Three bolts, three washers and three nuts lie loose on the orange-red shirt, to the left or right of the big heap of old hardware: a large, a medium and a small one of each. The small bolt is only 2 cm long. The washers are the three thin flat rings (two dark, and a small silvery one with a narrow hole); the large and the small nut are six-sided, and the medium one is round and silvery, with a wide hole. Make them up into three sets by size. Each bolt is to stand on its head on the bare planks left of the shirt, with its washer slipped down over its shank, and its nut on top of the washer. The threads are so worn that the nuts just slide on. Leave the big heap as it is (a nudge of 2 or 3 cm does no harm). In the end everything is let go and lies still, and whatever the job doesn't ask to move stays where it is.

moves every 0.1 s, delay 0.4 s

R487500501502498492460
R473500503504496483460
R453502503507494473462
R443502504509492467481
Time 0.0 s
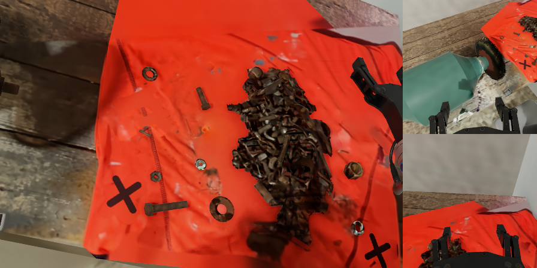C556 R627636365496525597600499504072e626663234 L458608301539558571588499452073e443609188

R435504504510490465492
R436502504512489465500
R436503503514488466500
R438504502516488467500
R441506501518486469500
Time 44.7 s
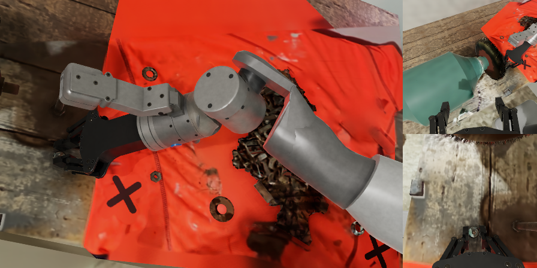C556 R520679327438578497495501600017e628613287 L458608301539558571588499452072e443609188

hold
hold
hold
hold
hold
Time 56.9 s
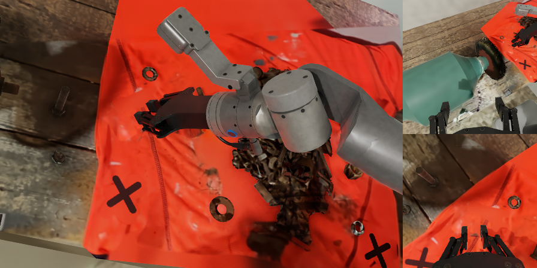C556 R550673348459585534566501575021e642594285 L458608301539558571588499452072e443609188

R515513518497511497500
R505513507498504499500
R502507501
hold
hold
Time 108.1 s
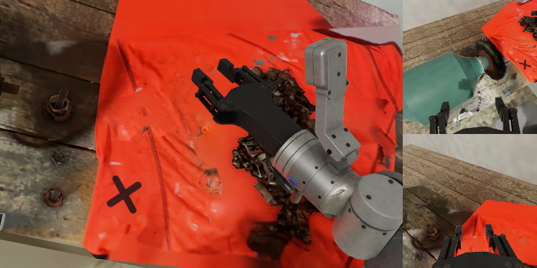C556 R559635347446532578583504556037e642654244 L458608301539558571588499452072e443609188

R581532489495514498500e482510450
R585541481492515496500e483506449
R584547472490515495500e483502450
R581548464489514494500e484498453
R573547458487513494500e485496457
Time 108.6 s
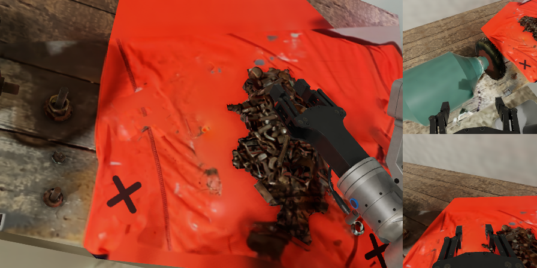C556 R591639347459529587591507541037e634662224 L458608301539558571588499452072e443609188

R564541457487512494500e487494463
R552534460489510494500e489494470
R538525468492507496500e492494477
R522515479495504498500e495496486
R509506491498502499500e498498495
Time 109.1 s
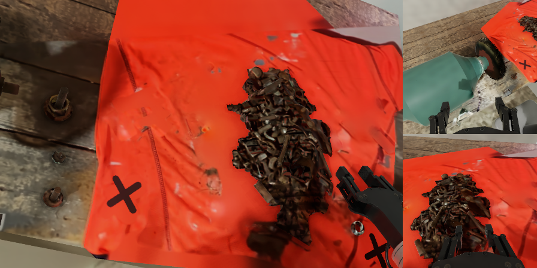C556 R629661330483548586598503517037e625662202 L458608301539558571588499452072e443609188

R501501498
hold
hold
hold
R499503500
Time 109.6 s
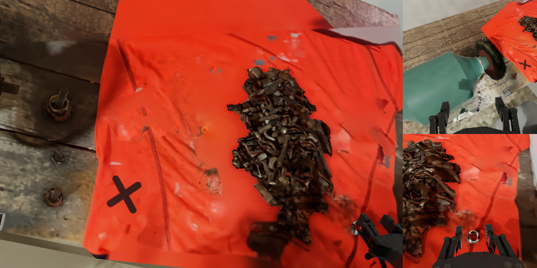C556 R642670318493557582600500508037e622660194 L458608301539558571588499452072e443609188

R499506499
R500509499
R500510499
R500508499
R500508499e504498496
R500508499e505497495
R500510499
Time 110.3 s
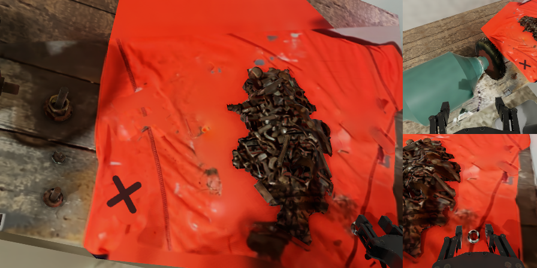C556 R642671318493557582600500508037e621660193 L458608301539558571588499452072e443609188

R500510499
R500507499
R500507499
R500508500
R500508499e506498497
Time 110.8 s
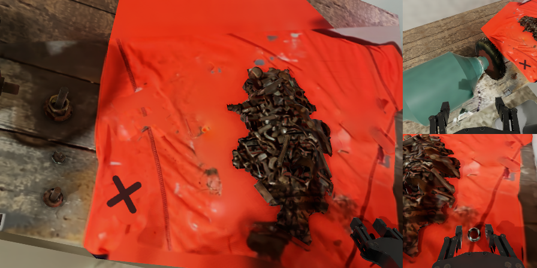C556 R642674318493557582600500508037e621659191 L458608301539558571588499452072e443609188

R500507499e507497496
R501507499
R500506500
R500505500
R500504500
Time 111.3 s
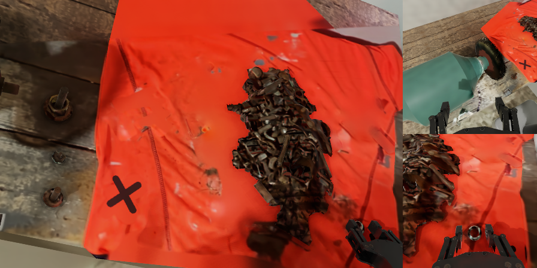C556 R642677318493556582600500508037e621659190 L458608301539558571588499452072e443609188

R501505499
R501507499
R500500500500500500500
hold
hold
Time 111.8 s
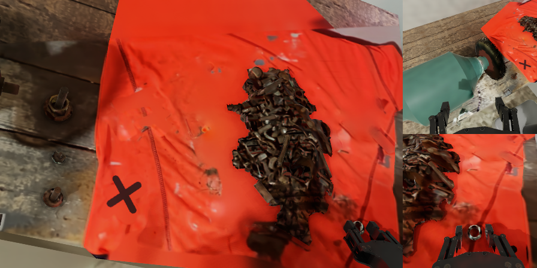C556 R642679318493556582600500508037e622658189 L458608301539558571588499452072e443609188

hold
R500500501500500500495
R500500501500500500495
R500500501500500500494
R500500501500500500494
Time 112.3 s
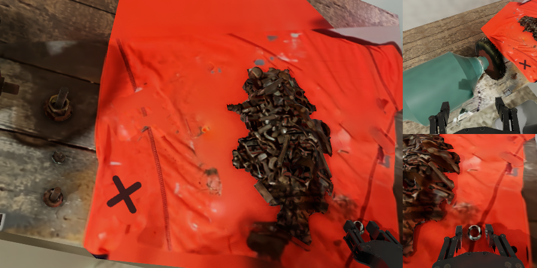C556 R642679318493556583600500508037e622658189 L458608301539558571588499452072e443609188

R500500501500500500494
R500500501500500500494
R500500501500500500494
R501500500500500500494
R500500500500500500494
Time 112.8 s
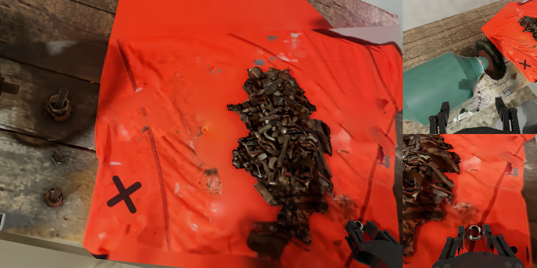C556 R642679318493556582600500508029e622658189 L458608301539558571588499452072e443609188

R500500500500500500494
R500500500500500500495
R500488500500500500495
R500476500500500500507
R488467504503496502500
